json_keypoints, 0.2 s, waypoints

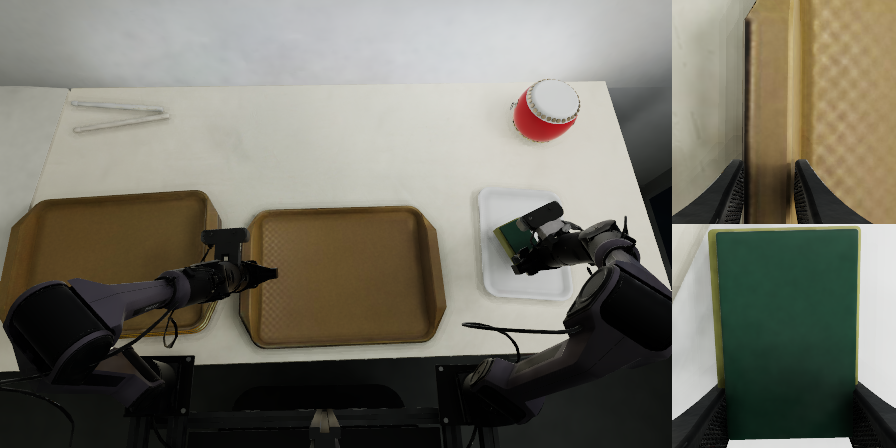R 277 -440 61, 22 11 -97, 47 -88 0, 56. L 220 165 38, 33 -7 -94, 8 -99 10, 27. Camera -12 -13 942, 36 -1 -93, 3 -100 2
{"right": {"points": [250.6, -453.8, 177.7, 259.2, -406.5, 61.3, 294.8, -474.1, 61.5]}, "left": {"points": [180.5, 172.9, 151.3, 222.3, 141.2, 40.8, 218.7, 187.9, 36.0]}}

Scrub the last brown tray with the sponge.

{"right": {"points": [256.7, -466.5, 166.2, 275.7, -438.4, 49.7, 290.2, -470.4, 49.7]}, "left": {"points": [180.5, 172.9, 151.3, 221.3, 154.6, 39.5, 219.7, 174.4, 37.4]}}
